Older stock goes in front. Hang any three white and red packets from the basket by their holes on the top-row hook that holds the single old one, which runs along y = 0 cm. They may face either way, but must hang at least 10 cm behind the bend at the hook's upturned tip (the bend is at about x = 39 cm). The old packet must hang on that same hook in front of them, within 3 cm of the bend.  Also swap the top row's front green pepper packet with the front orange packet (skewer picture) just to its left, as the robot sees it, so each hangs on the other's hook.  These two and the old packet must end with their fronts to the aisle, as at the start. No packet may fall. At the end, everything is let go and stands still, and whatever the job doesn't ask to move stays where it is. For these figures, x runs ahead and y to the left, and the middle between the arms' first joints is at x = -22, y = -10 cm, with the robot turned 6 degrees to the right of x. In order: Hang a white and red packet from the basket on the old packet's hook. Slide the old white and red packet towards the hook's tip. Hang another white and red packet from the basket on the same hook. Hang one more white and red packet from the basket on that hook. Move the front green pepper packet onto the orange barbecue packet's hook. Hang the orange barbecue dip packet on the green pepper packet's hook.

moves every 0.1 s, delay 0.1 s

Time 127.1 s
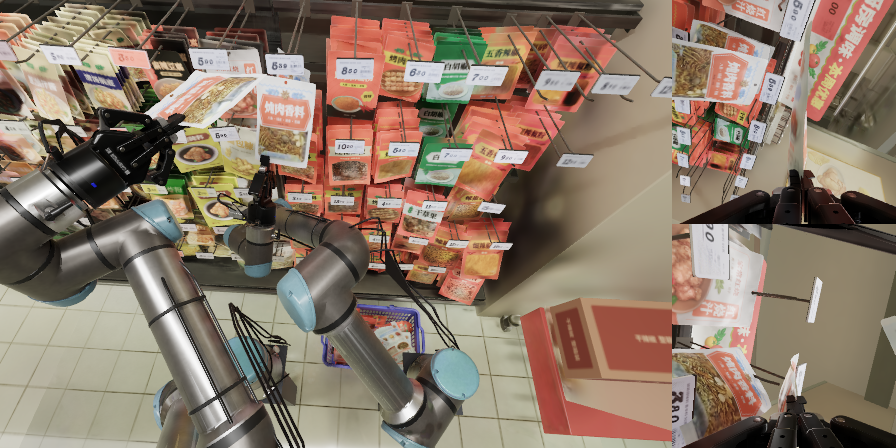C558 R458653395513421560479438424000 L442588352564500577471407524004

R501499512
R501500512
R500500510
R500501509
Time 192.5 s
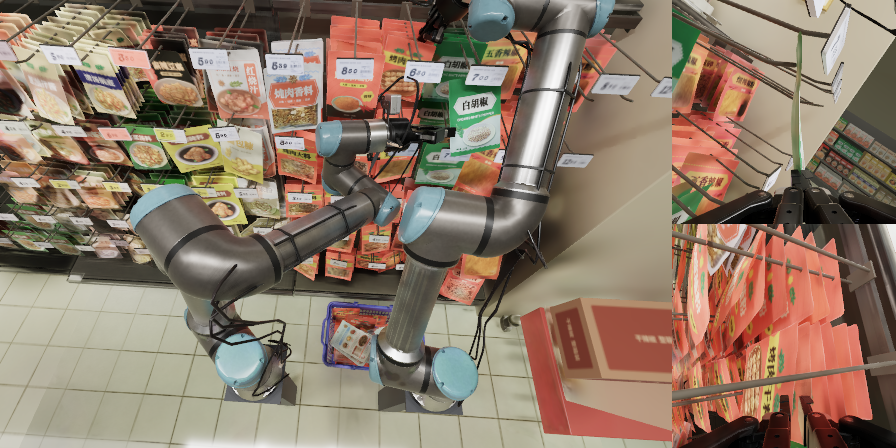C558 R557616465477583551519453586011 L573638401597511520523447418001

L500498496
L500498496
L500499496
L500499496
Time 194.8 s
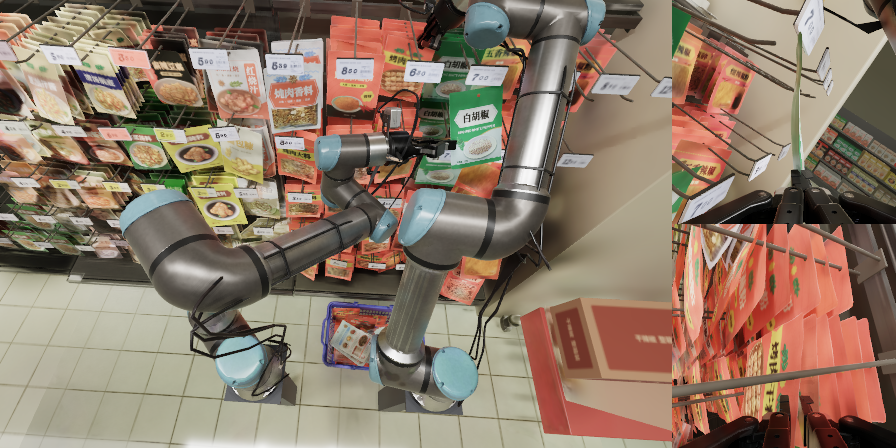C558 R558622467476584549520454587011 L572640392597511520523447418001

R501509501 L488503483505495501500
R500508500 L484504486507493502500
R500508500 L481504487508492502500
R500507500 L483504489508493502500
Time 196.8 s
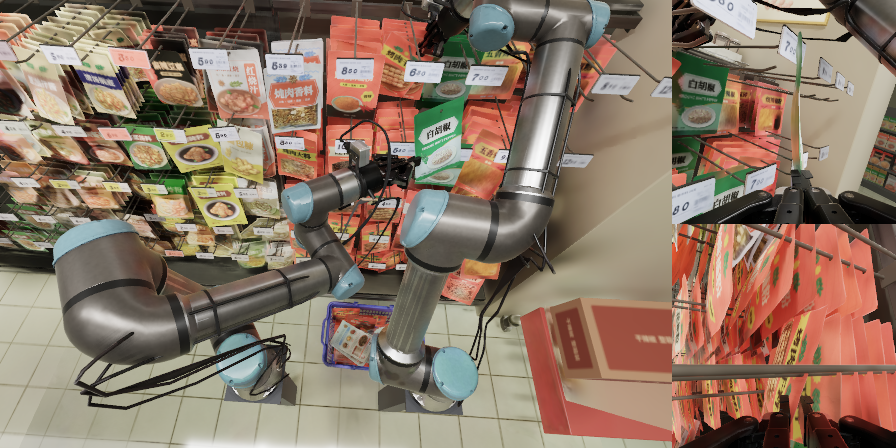C558 R558625464472585544511457590011 L549643383587509548548474416001

R500499492498495500500 L476500499503497503500
R500498491498495501500 L475500500503497503500
R500498492498495501500 L475500500503497503500
R501499493499496501500 L478500500503497502500
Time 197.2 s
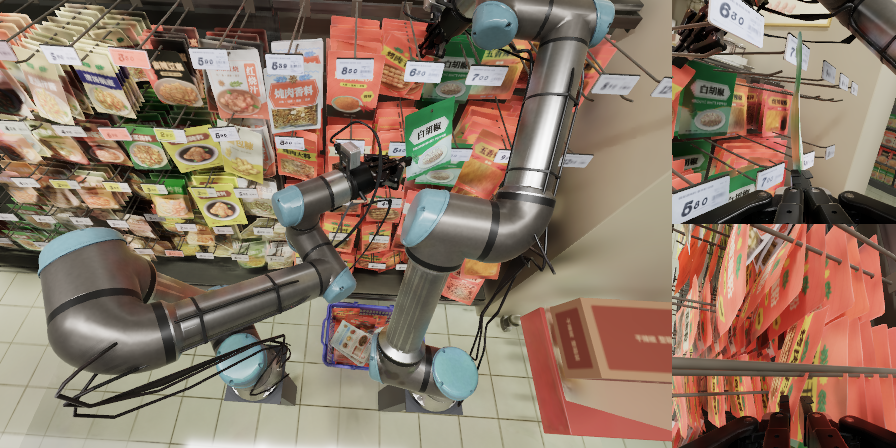C558 R558625461470586542508458591011 L543643383586509550551477417001

R501499493499496500500 L478500500503497502500
R501499493499496500500 L478500500503497502500
R500499492499496500500 L477500501502497502500
R500498492498496500500 L476499501502497502500
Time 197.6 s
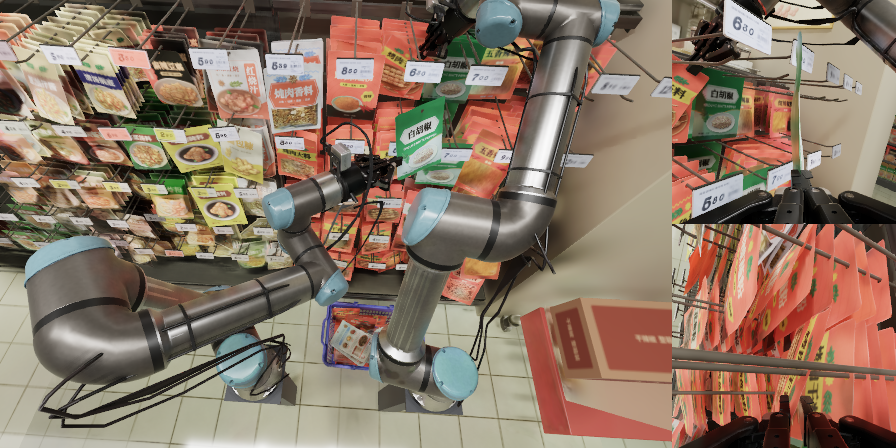C558 R558625460469586540504459591011 L538643383585509553553480418001

R500499492498496500500 L475499501502497502500
R500499492498496500500 L475499500503497502500
R500499493498496500500 L475499500503497502500
R500499493499496500500 L477500500503497502500
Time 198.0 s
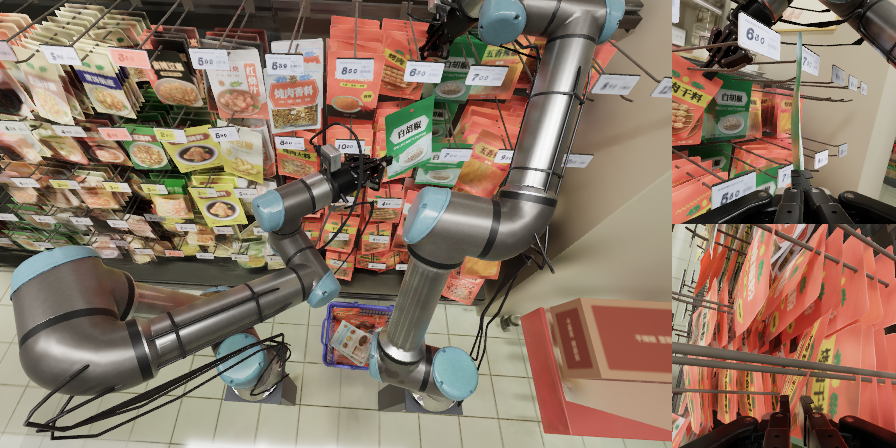C558 R558624458467587538501460592011 L532642383583509555555482419001

R500499493498497501500 L477500500502497502500
R500499491498497501500 L477500500502497502500
R500499490498498501500 L476500500502497502500
R500499490498498500500 L476499500503497502500
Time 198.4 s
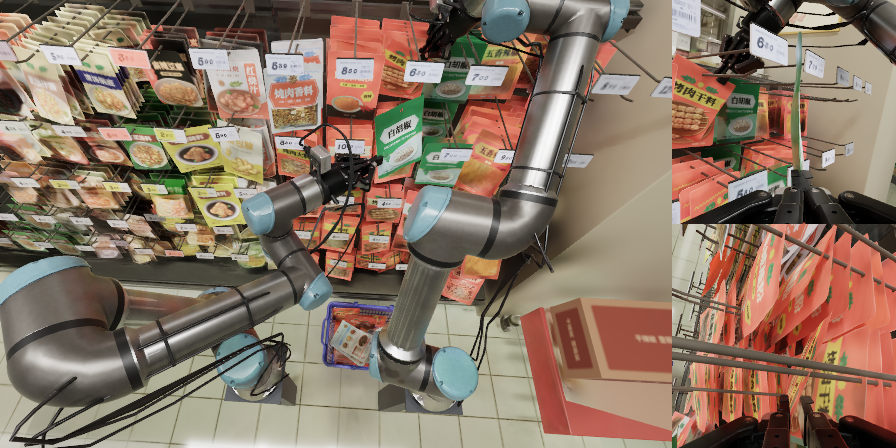C558 R558624456466587536499462592012 L526642382582509557558485420001

R500499489497499500500 L475499500503497503500
R500498488497499500500 L475499500503497503500
R499498487497499500500 L475500500503497503500
R500499489 L478500500502498502500
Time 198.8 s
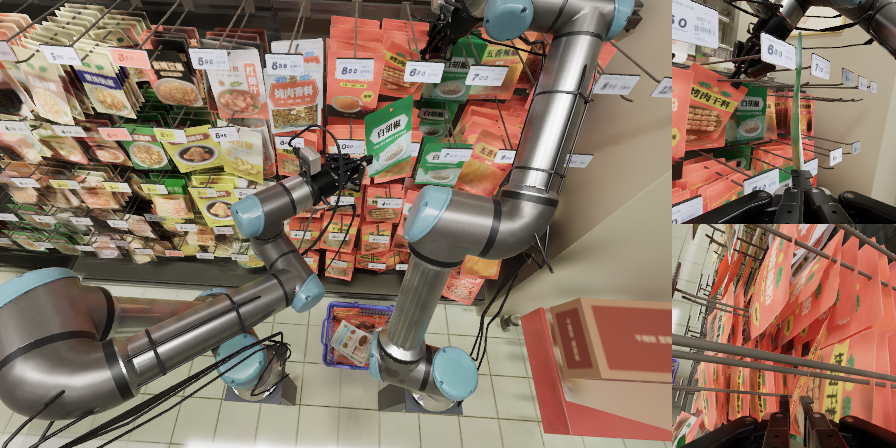C558 R558624454466588534498463593012 L521641382580509559560487421001

R500500490497499500500 L478500500502498502500
R500499489497499500500 L478500500502498502500
R500499488497499500500 L477499500502497502500
R500499489497500500500 L476499500502497502500
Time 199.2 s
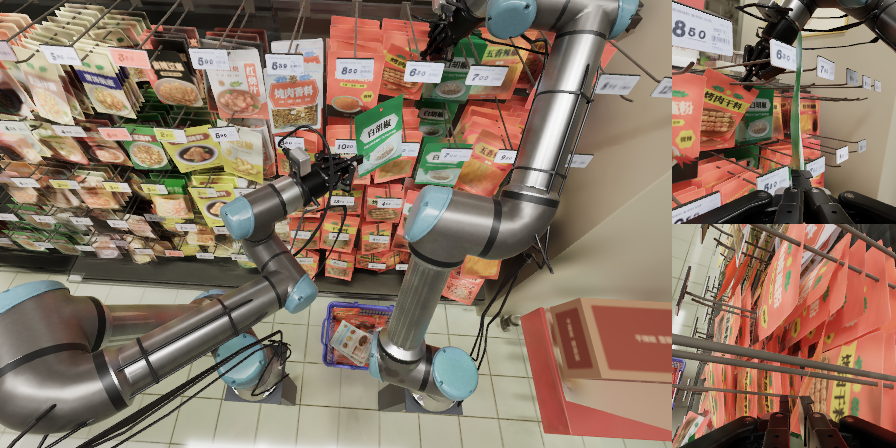C558 R557623451465588531497466594012 L515641382579509561562490422001

R500500489497500500500 L475499500502497502500
R500500489497500500500 L475499500503497502500
R500499488497500500500 L475500500503497502500
R499499488 L477500500503498502500
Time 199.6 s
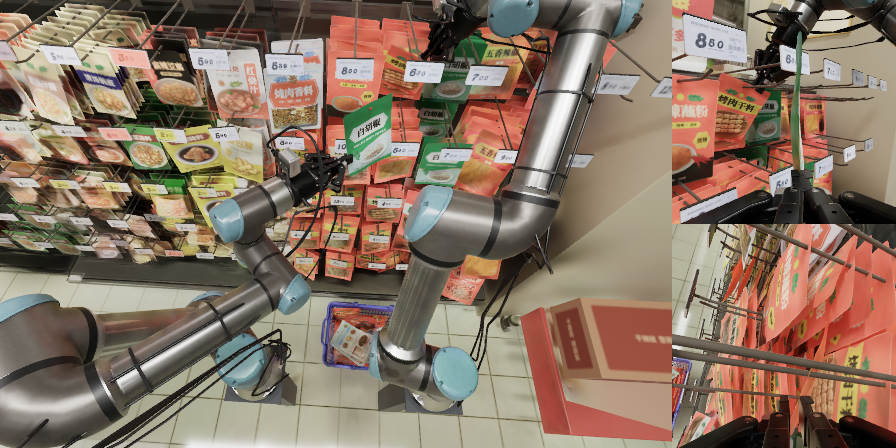C558 R557623449465589529497468595012 L509641382577509563564493423001

R499499489497500500500 L477500500502498502500
R499499490 L477500500502498502500
R499499490 L477499500502497502500
R500499490498500500500 L476499500502497502500
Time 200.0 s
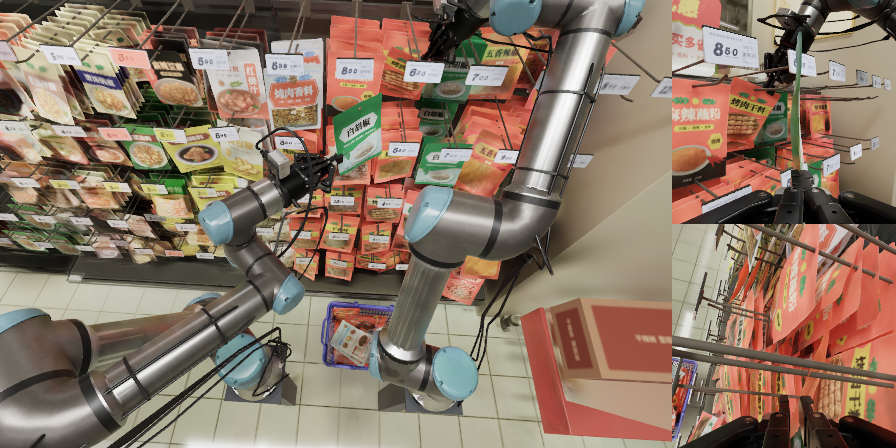C558 R557623446465590528497470595012 L503640382576509565565495424001

R500499490498501500500 L476499500503497503500
R500499490497501500500 L475499500503497503500
R500499490 L475499500503497503500
R500499491 L477500500502497502500
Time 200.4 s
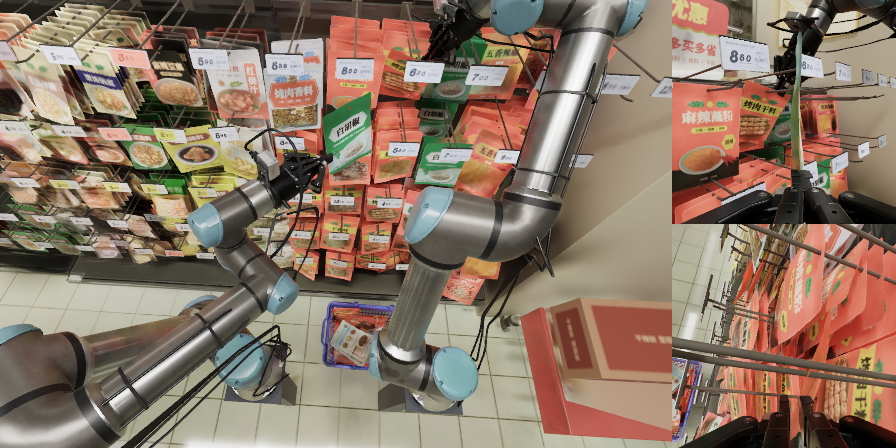C558 R557623444465590526498471596012 L497640382574509567567498426001

R500499487497501500500 L483500500
R499498483496502500500 L489500500
R499498481495502500500 L494500500
R499499484496502500509 L497501500
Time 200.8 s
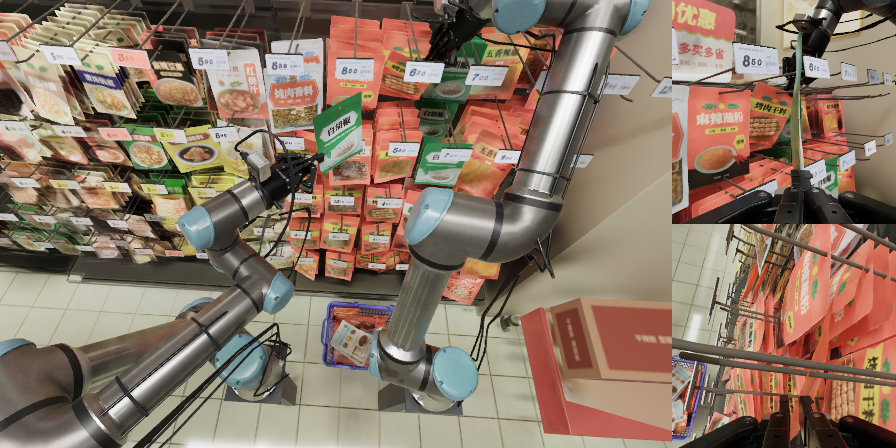C558 R557623441466591524499474596012 L493640382573509568568500427001

R500499489497501500509
R500499493499501500509
R500500496499500500509
R500499498500500500506
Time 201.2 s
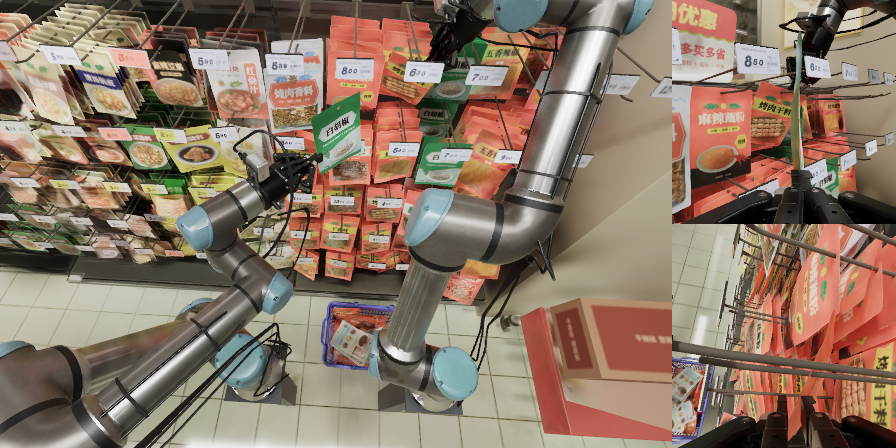C558 R557623438466591523500476597021 L493640382572509568569500427001

hold
hold
hold
hold
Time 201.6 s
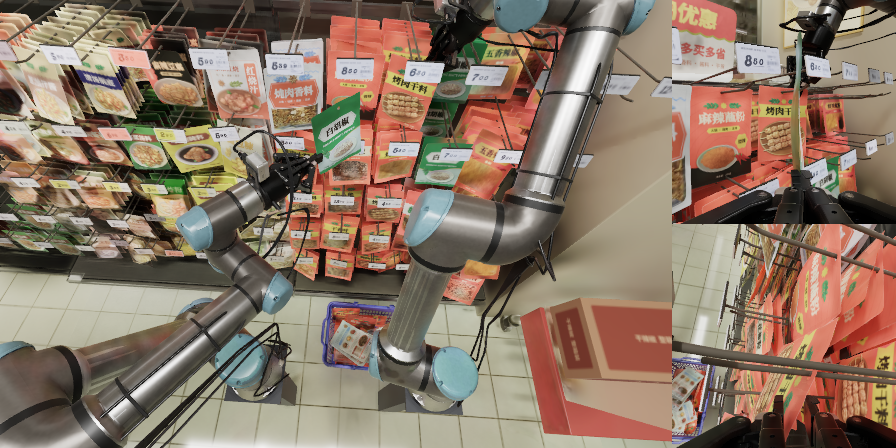C558 R557622438466591523500476597021 L493640382572509568569500427001

hold
hold
hold
R500494500502500500500
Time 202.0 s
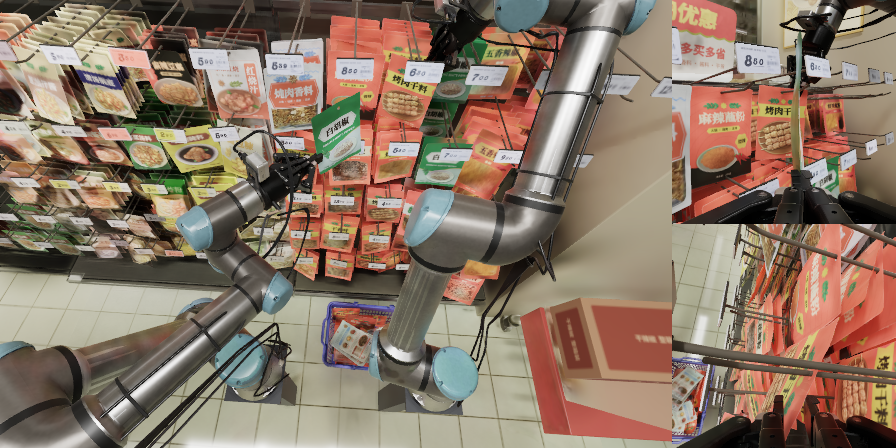C558 R557622438466591523500476597021 L493640382572509568569500427001

R500488499504500500500
R500483499505500500500
R500480499506500500500
R501478497507500500500
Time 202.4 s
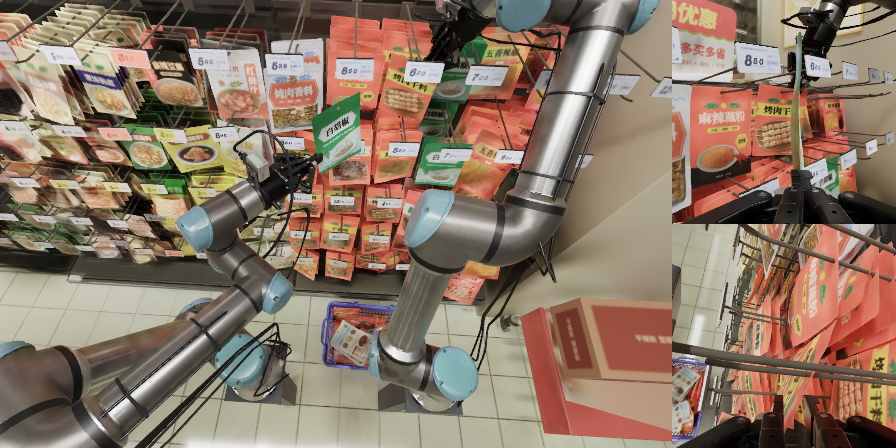C558 R557619438466591525500473596021 L493640382572509568569500427001

R503478495508501500500
R505477494508501500500
R506478493508501500500
R506478493508501500500
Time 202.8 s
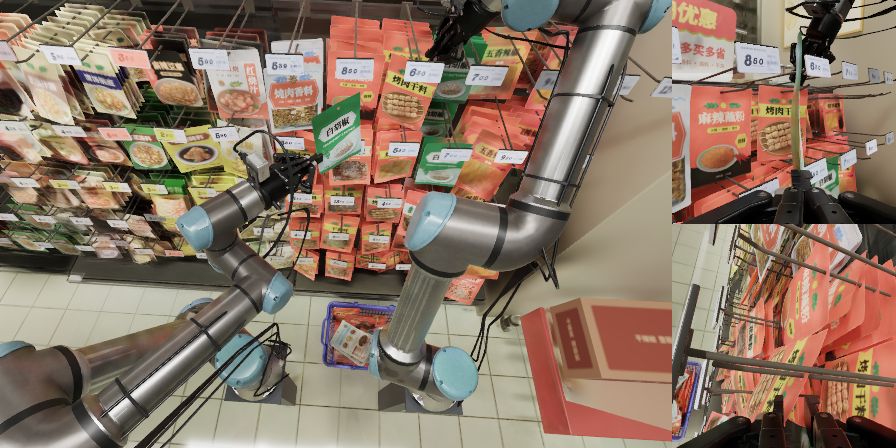C558 R558614437466589531500467594021 L493640382572509568569500427001

R506479492508501500500
R505484494507500500500
R505485493507500501500
R506485492507500501500
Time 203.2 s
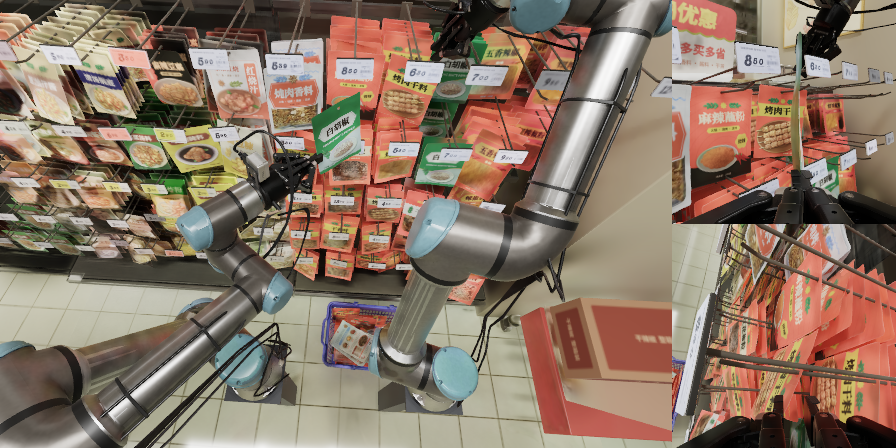C558 R559609435466587537501461592021 L493640382572509568569500427001

R507483491508500501500
R508482490508501501500
R508481489509501501500
R508481489509501501500
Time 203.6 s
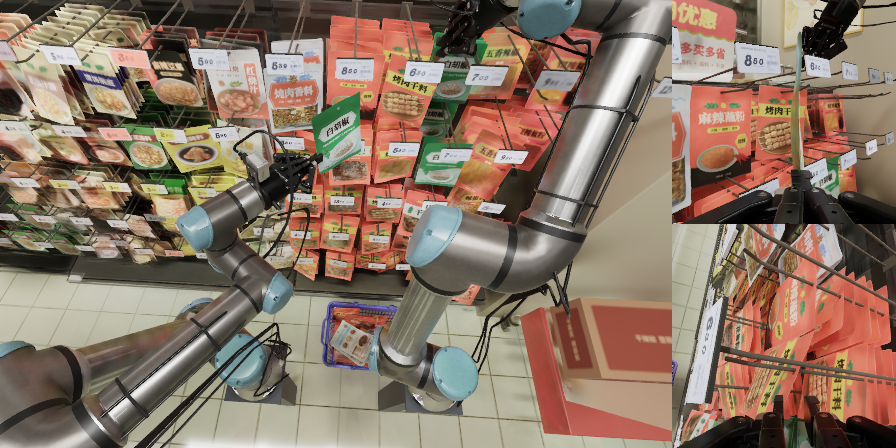C558 R561605433466584542501456590021 L493640382572509568569500427001

R508481488509501501500
R506486491507500500500
R506489488508500501509
R505492486508500501509
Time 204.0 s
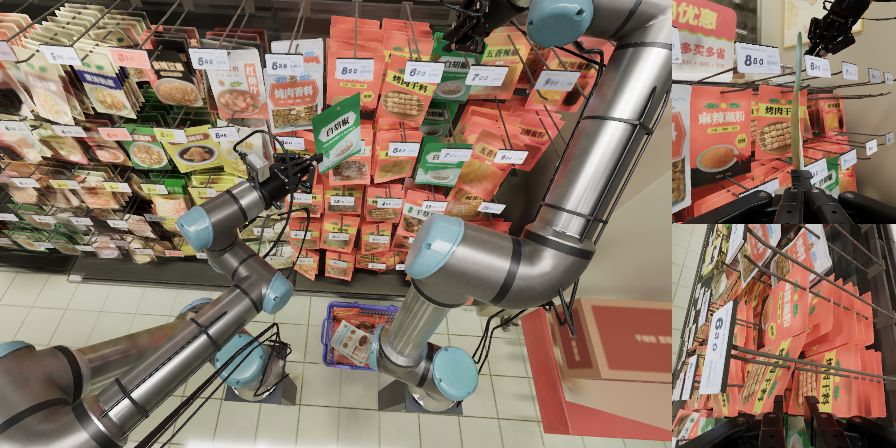C558 R562600430466580549502449586021 L493640382572509568569500427001

R505493483510500501509
R505493481511500501509
R505494479511499501505
R504495481510499501500
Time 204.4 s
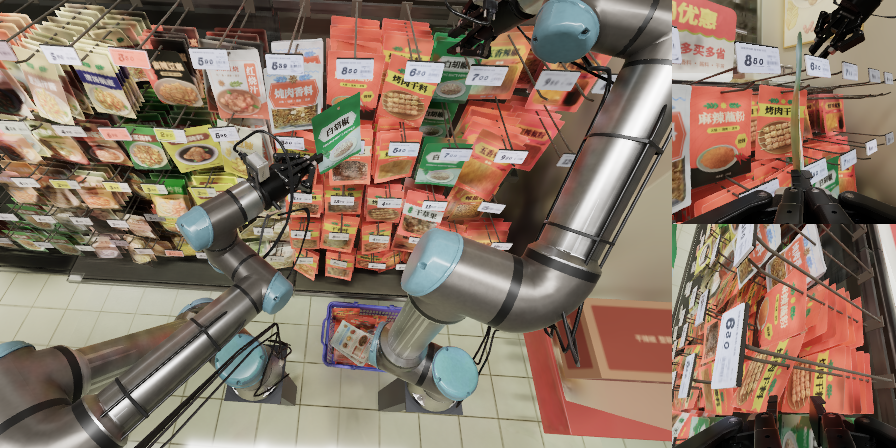C558 R564598425465576555502442581030 L493640382572509568569500427001

R503496480510499501500
R503497480510499501500
R503498479510499502500
R503499478511499502500
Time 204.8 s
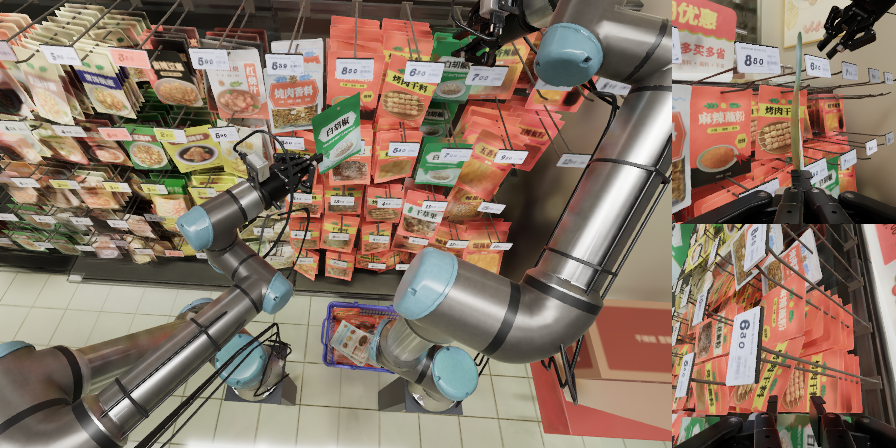C558 R564597420464570561502435576030 L493640382572509568569500427001

R503499477511499502500
R503499479510499501500
R503502479509500503500
R504505480507500504500
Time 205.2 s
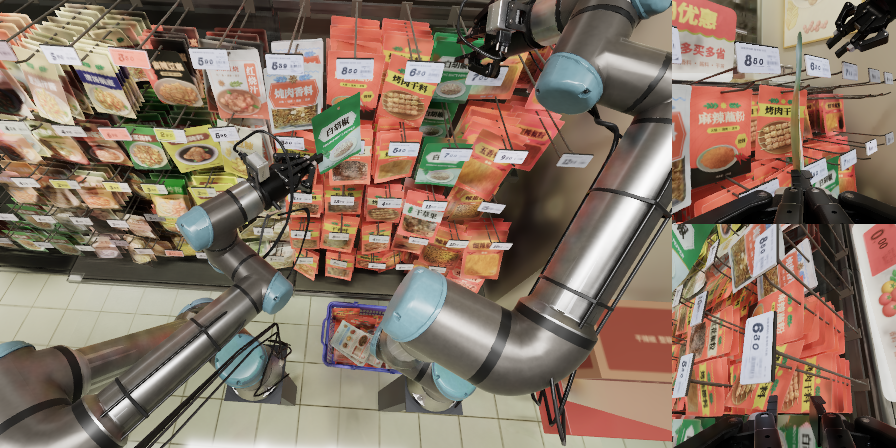C558 R565597415462564567503428570030 L493640382572509568569500427001

R505507480506500506500
R506509480505500507500
R506510479505500508500
R506510480505500508500
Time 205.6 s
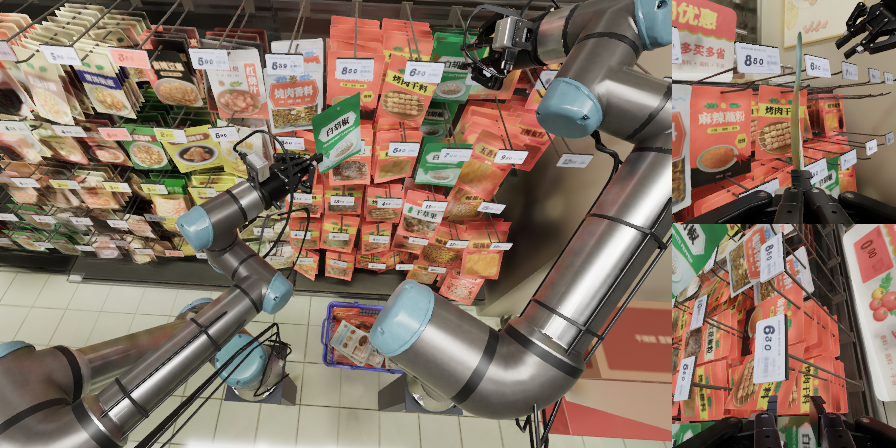C558 R566598410459559570506425566030 L493640382572509568569500427001

R507513483502500510500
R508516486499500511500
R508519489496500512500
R509521490494501513500
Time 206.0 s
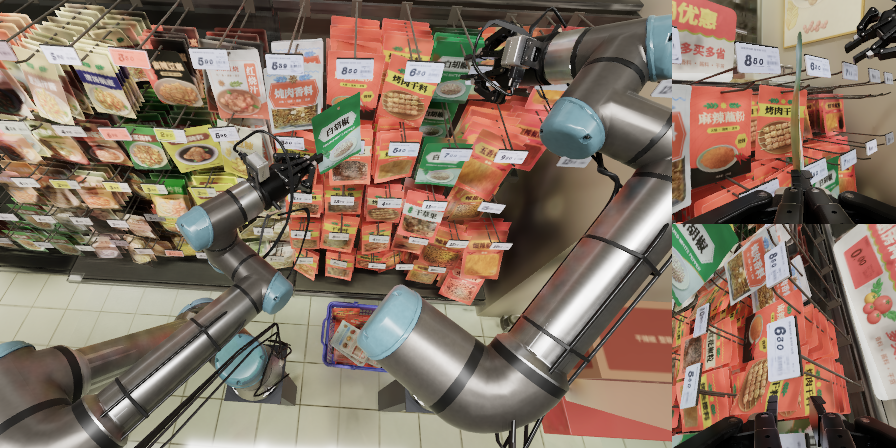C558 R568600406456554571511425565030 L493640382572509568569500427001

R507517493495501511500
R507517493495501511500
R507517494494501512500
R508519493494501513500
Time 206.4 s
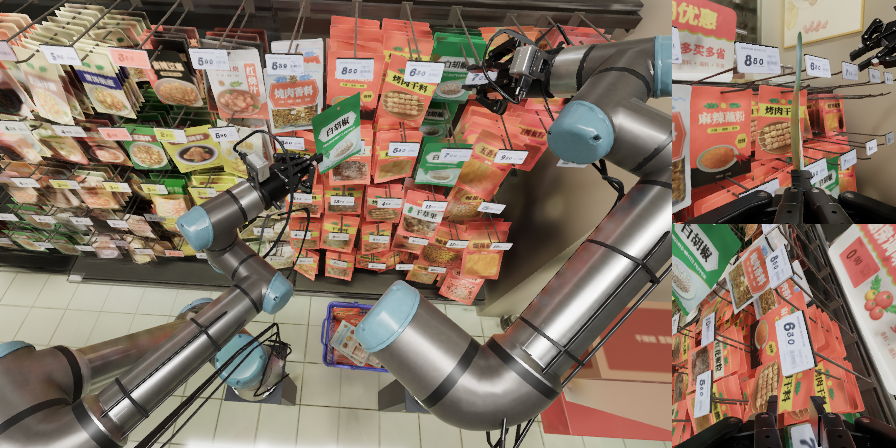C558 R570605403450553569520430568030 L493640382572509568569500427001

R508521493493500514500
R507517494494500511500
R507517494494500511500
R508518494494501512500
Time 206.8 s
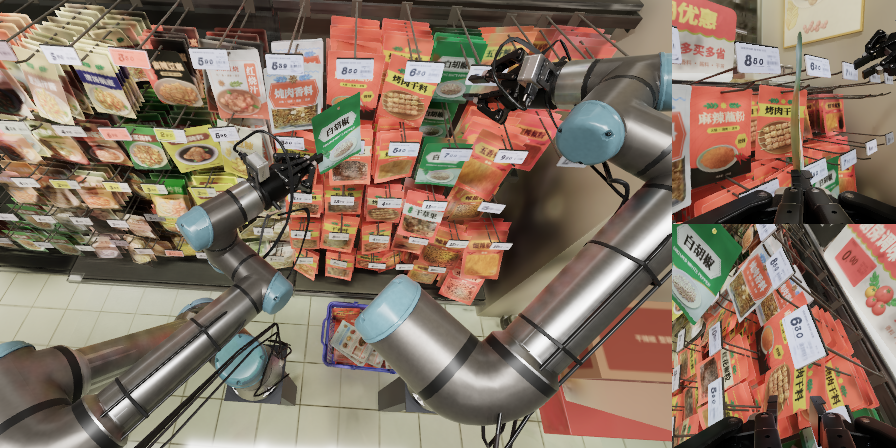C558 R571609402446551567526435571030 L493640382572509568569500427001

R508519494494501513500
R509521493493501514500
R507517495495501511500
R507518496494500511500
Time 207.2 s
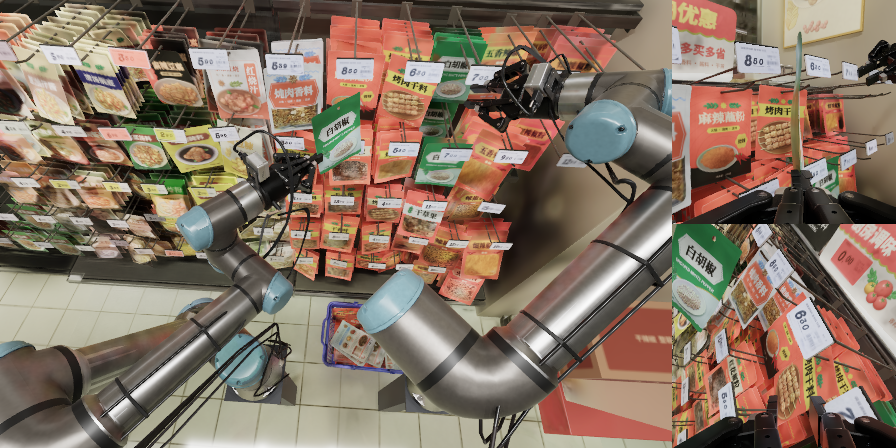C558 R573613400441549565533441574030 L493640382572509568569500427001

R507519496494500512500
R508521497493500513500
R508522497493501514500
R507523500493501514500
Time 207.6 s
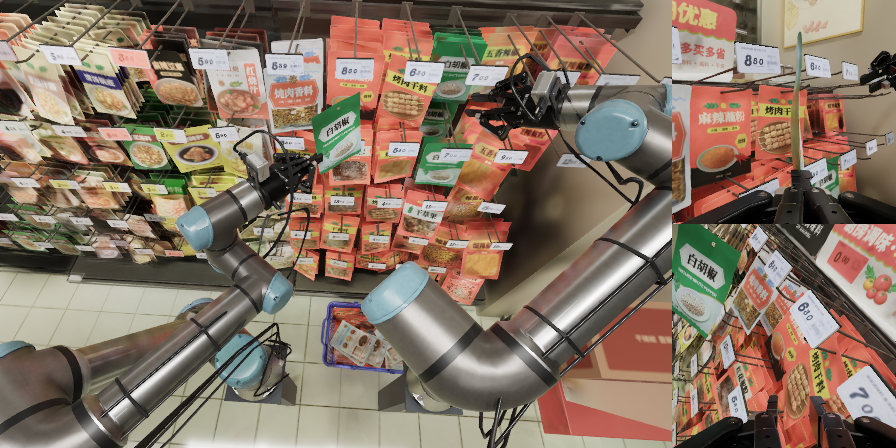C558 R575618399436546562539450577030 L493640382572509568569500427001

R506523503493501514500
R505523506493501513500
R505524507493501513500
R504522508494501512500
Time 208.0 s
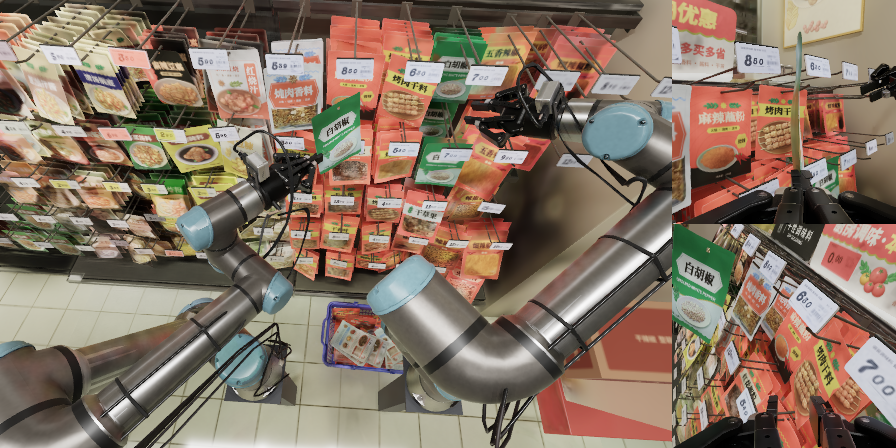C558 R576623399432542560545459579030 L493640382572509568569500427001

R503521510494500511500
R502520512495500510500
R500520514495500510500
R500520515495500510500
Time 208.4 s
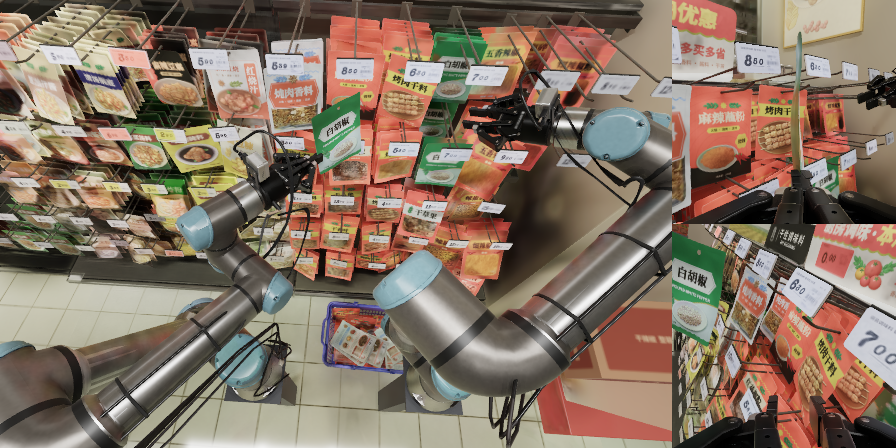C558 R577628402428538559548466581030 L493640382572509568569500427001

R500520515495501510500
R500520516495501510500
R500517513496501508500
R500517513496500508500
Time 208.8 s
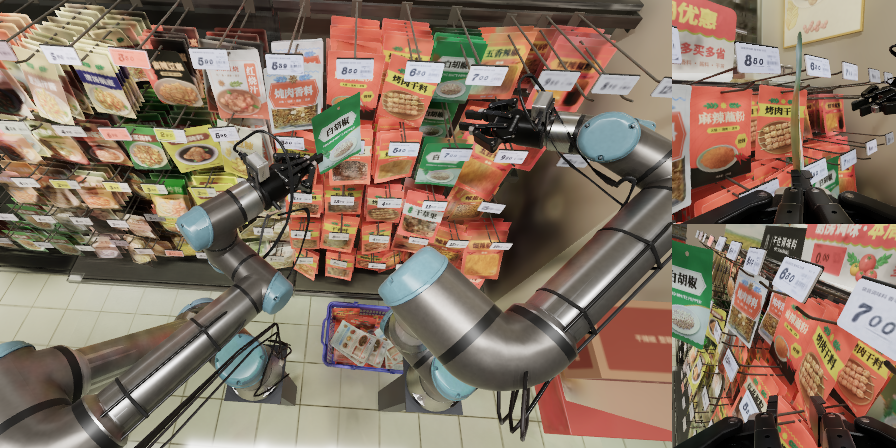C558 R577632405426534558551473582030 L493640382572509568569500427001

R499517514496500508500
R499518515496500508500
R499518516495500508500
R499519517495500508500
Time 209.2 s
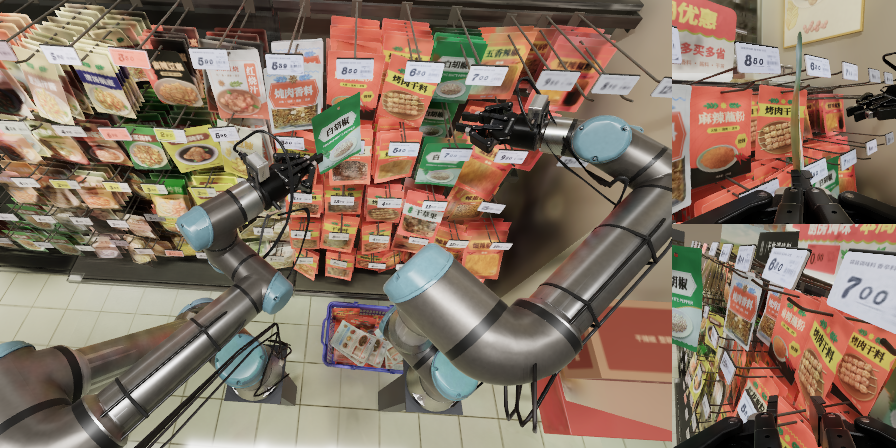C558 R576636408424531557553479582030 L493640382572509568569500427001

R499518517495500508500
R499518516496500508500
R499514513497500507500
R499514512497500506500
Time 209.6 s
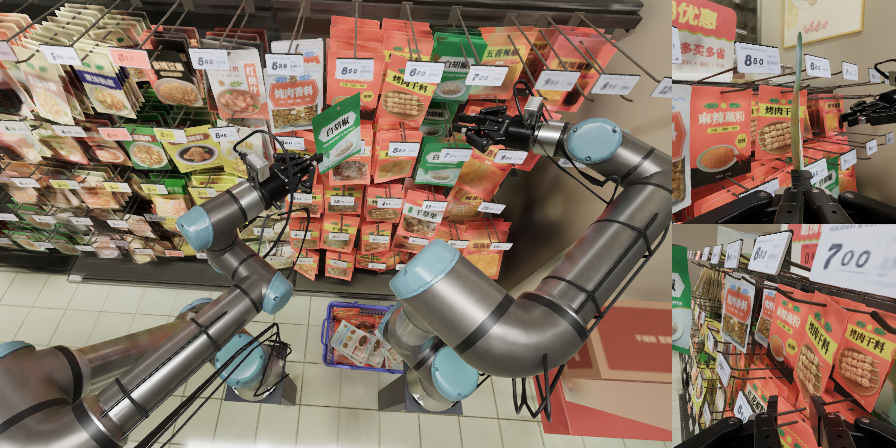C558 R576640412422529556554486583030 L493640382572509568569500427001

R499513511497501506500
R499512511497501505500
R499512510497501505500
R499511510497500505500
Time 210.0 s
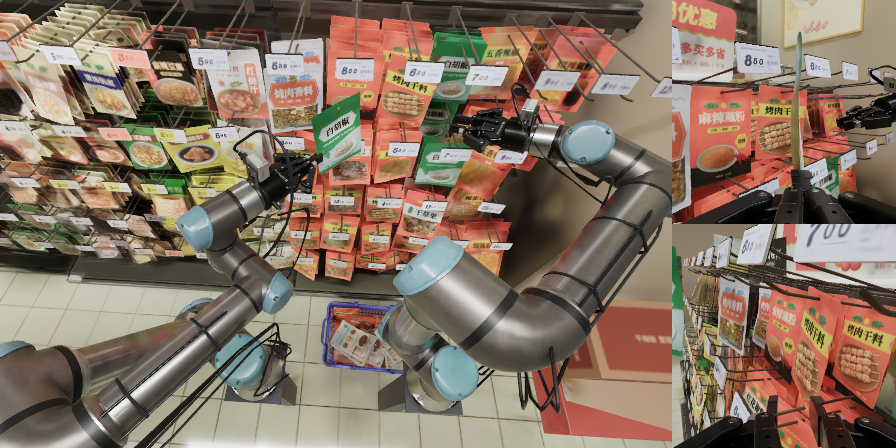C558 R576642414421527556555489583030 L493640382572509568569500427001

R500510509498500505500
R500510508498500504500
R500509507498500504500
R499509507498500503500
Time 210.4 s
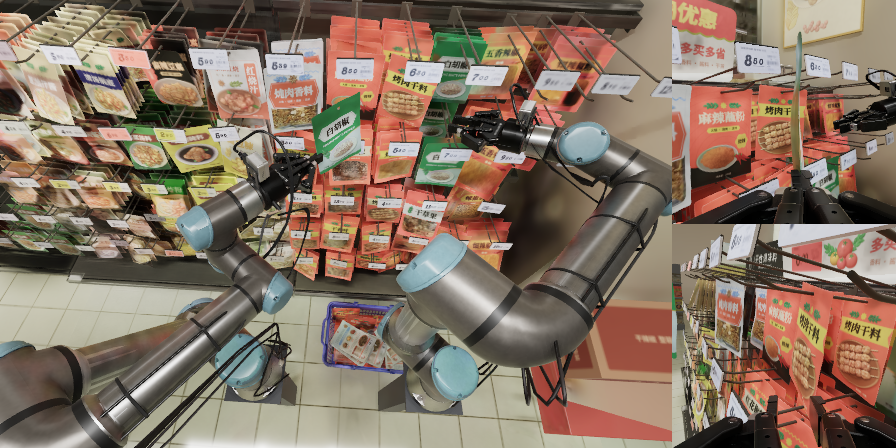C558 R576644417420524555555493583030 L493640382572509568569500427001

R499508506498500503500
R499507506498500503500
R500506505499500503500
R500506505
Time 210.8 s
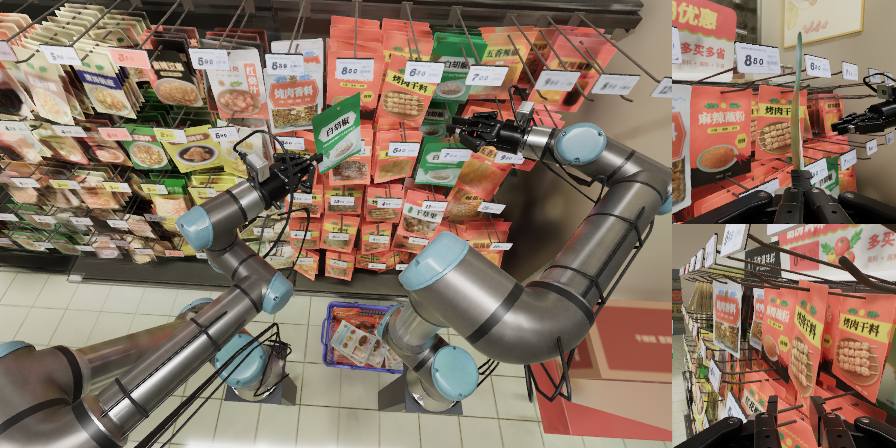C558 R576646418420523555556495583030 L493640382572509568569500427001

R500506504
R499506504499500502500
R499505504
R499505504
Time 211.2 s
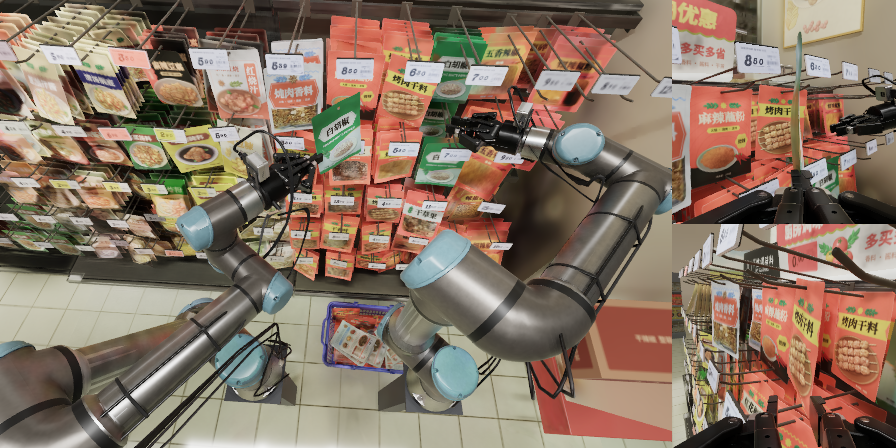C558 R576647419420522555556496583030 L493640382572509568569500427001

R500505504498500502500
R500505503
R500505503
R500505503499500502500
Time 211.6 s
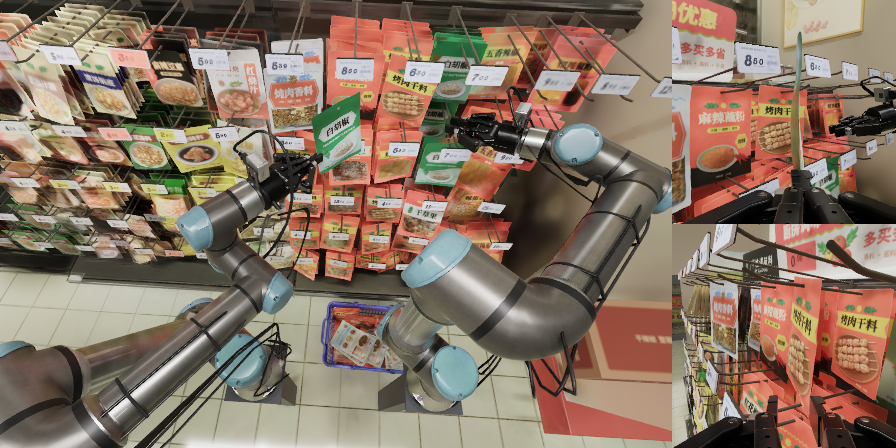C558 R576648419419522555556498583030 L493640382572509568569500427001

R500505504
R500505504
R499504503499500502500
R499504502
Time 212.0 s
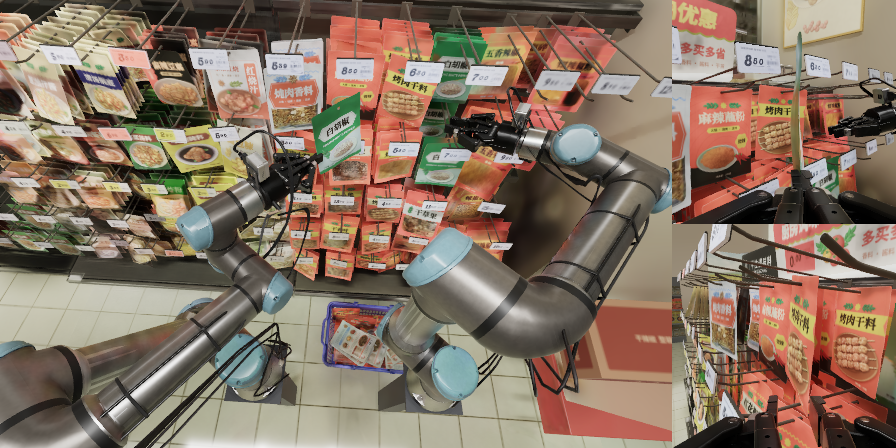C558 R576648420419521555556499583030 L493640382572509568569500427001

R499503502
R500503501
R500502501
R500502501
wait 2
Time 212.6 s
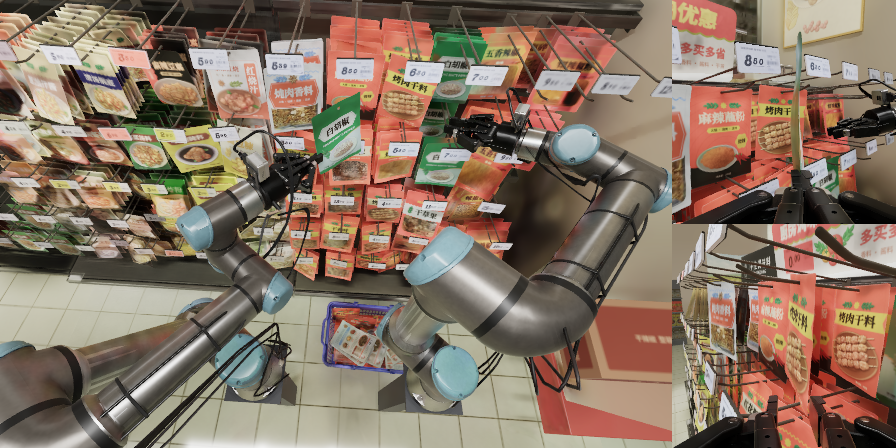C558 R576649421419521555556500583030 L493640382572509568569500427001

hold
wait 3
R497501504
R494502509
R490503514
